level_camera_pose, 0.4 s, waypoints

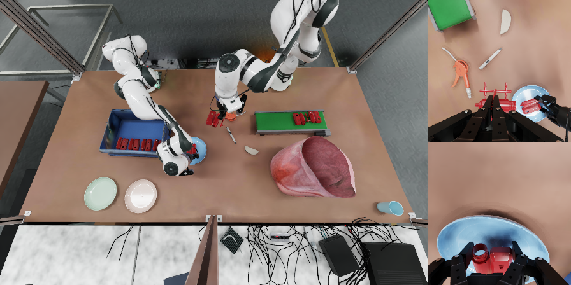R -172 1030 281, 8 91 42, -99 13 -8, 66. L 37 739 420, 0 100 0, -32 0 -95, 4. Camera 1056, -1 94 34, 100 2 0
R457757320508591542401513492066 L509685355500600500468500405004

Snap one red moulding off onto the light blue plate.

R458758318510591540401514492080 L509685355499600500468500405000
